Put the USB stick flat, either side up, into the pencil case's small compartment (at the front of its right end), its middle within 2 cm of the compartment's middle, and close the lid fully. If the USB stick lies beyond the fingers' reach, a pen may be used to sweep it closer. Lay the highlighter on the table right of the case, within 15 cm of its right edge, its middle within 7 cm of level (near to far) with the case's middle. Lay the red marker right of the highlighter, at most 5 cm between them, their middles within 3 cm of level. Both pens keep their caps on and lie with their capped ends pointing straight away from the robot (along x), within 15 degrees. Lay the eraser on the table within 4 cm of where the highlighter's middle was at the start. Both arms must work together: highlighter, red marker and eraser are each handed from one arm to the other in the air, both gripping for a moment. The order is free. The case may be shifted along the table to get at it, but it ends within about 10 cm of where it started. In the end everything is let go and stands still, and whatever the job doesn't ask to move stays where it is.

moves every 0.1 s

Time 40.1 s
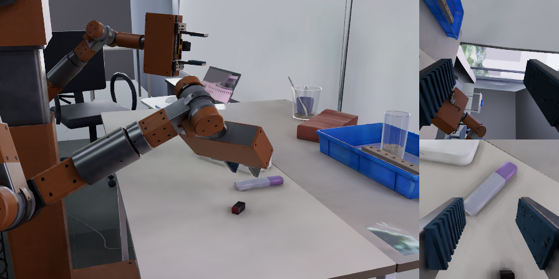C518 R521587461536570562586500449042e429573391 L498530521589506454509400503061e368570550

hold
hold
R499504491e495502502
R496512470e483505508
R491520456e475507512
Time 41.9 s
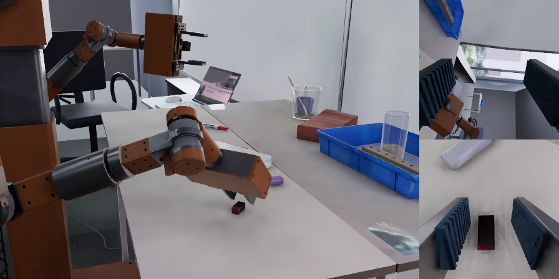C518 R518596446536570561586500450034e421575395 L498530521589506454509400503061e368570550

R500504502
R500504502
R499503501
R499503501
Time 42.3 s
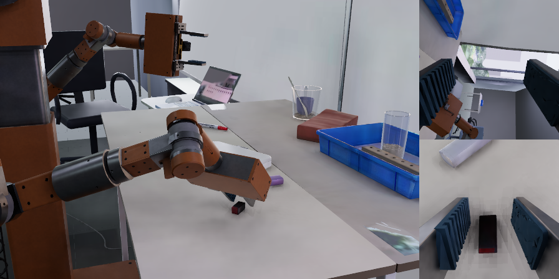C518 R518597447536570561586500450034e420575396 L498530521589506454509400503061e368570550

R500504501
R500504501
R500504501
R500504501
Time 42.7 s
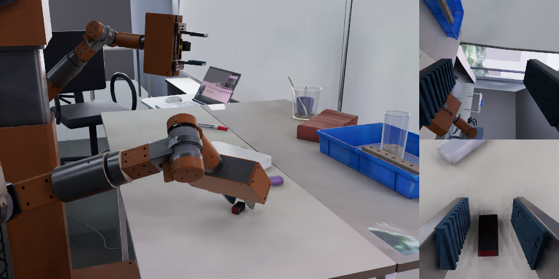C518 R518599447536570561586500450034e420575396 L498530521589506454509400503061e368570550

R499504501
R499504501
R500504500
R500504500
